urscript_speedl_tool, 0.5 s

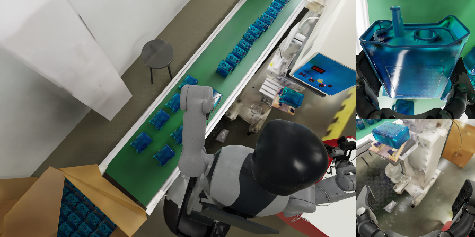R 835 1050 154, -6 28 96, 100 -1 7, 121. L 140 1213 338, 1 100 1, -94 1 35, 105. Camera 1290, 0 97 24, 100 0 0

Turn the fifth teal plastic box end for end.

speedl(in_tool([0.000, 0.000, 0.000, 0.00, 0.00, 0.00]), a=5) # right
rq_move(0) # right
speedl(in_tool([-0.001, -0.002, 0.059, 0.00, 0.02, 0.36]), a=5) # left
rq_move(120) # left
